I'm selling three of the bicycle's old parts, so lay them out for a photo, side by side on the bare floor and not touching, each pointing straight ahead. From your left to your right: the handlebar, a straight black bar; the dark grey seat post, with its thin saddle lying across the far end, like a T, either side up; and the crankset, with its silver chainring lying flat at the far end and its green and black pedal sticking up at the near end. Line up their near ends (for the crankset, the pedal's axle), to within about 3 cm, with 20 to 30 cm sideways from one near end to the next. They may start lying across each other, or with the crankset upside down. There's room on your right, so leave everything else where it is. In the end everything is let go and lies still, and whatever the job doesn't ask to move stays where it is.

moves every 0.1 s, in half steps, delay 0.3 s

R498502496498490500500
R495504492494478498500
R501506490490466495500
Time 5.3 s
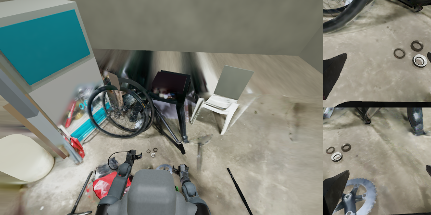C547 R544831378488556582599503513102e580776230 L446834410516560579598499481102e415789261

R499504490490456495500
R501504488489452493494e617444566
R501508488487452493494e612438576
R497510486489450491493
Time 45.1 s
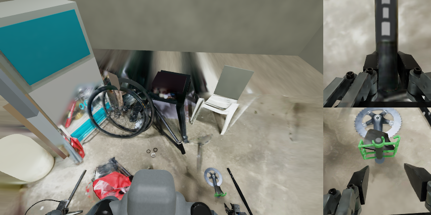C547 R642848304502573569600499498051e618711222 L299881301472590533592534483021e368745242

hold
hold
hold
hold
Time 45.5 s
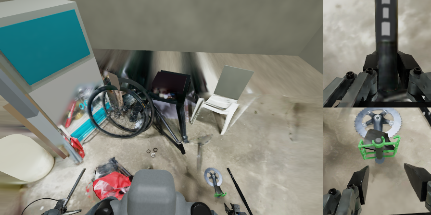C547 R642848304502573569600499498051e618711222 L299875302473590533592534483021e366737238

L506476502
L508448503
L515410515
L524388524502504500490
L545382537502512500490
L555384542500514500490
L576400553500518500490
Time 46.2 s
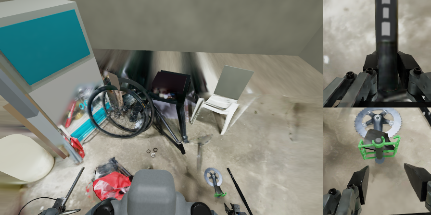C547 R642848304502573569600499498051e618711222 L301863302472590533593534483021e365728234

L585412560502522500490
L599430567502524498490
L601440571502526500490
L610454572502526500490e505492492
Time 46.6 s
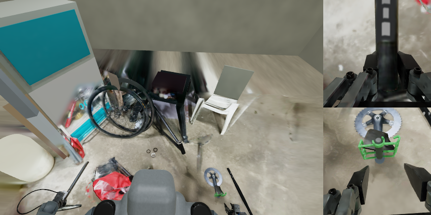C547 R642848304502573569600499498051e618711222 L310844309474590534591535476021e365713228

L613464570502526500490e502502498
L615472570502526498490
L618476574502526498490
L619486572502526500490
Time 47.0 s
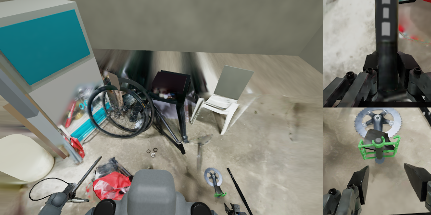C547 R642848304502573569600499498051e618711222 L332832323481590538584535459021e366707226

L619492568502526500490
L623496565500526498490
L621496565502524498490
L621496565502524500490
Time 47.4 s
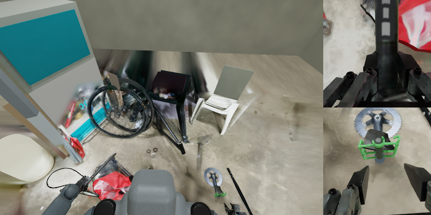C547 R642848304502573569600499498051e618711222 L354828336489590541576535445021e363708232

L621498561500524500490
L623498563502526498490
L621500561502526498490
L618504558500526500490
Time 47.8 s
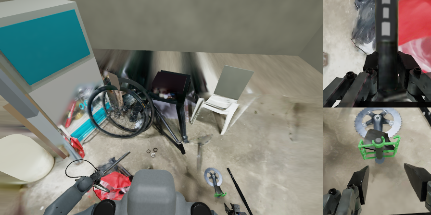C547 R642848304502573569600499498051e618711222 L377828349495591542566534433021e357709246

L620508555500528500490
L620510551502530500490
L618514550502530500490
L616520546500528502490e546474671
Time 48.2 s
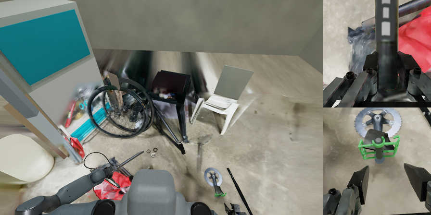C547 R642848304502573569600499498051e618711222 L401829361504590543554534423021e353707272

L618522546500528502490e562482664
L618524546500530502490
L615526544500530500490
L617528544502530498490
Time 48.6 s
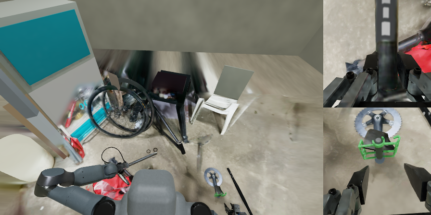C547 R642848304502573569600499498051e618711222 L426833371512590541538534414021e359703305

L617530544502530498490e592508608
L617536540500530500490e604510603
L613538538502530502490
L609548534502528500490
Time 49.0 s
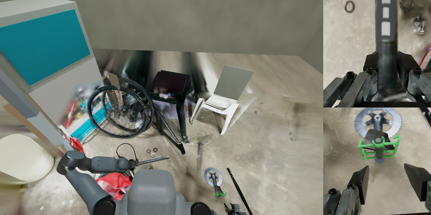C547 R642848304502573569600499498051e618711222 L450838378521590537518534408021e375704330

L610556528502528500490
L604568521500526500490e612542556
L599576513500524500490e616546548
L583582506502522502490
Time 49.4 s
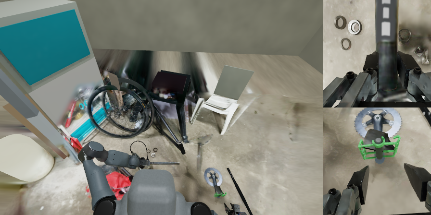C547 R642848304502573569600499498051e618711222 L470845384527590533500534406021e392708345

L570584501502520502490
L558580498500516500490
L552574500500514500490
L534568506502510500490e560552498
